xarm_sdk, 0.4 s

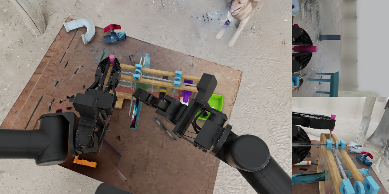R 412 137 191, 26 87 -41, 12 -45 -88, 4. L 464 240 221, 99 17 -1, 17 -99 0, 13. Camera 151 5 845, 37 15 -92, 37 -93 0
right.set_servo_cartesian([412.1, 137.2, 191.1, -114.9, -12.7, -10.9])
right.set_gripper_position(34)
left.set_servo_cartesian([463.9, 239.7, 221.5, -172.5, -89.3, 2.1])
left.set_gripper_position(106)

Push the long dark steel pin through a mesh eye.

right.set_servo_cartesian([421.5, 138.9, 191.7, -114.9, -12.8, -11.4])
right.set_gripper_position(0)
left.set_servo_cartesian([463.9, 239.8, 221.5, -176.8, -89.3, 6.5])
left.set_gripper_position(0)
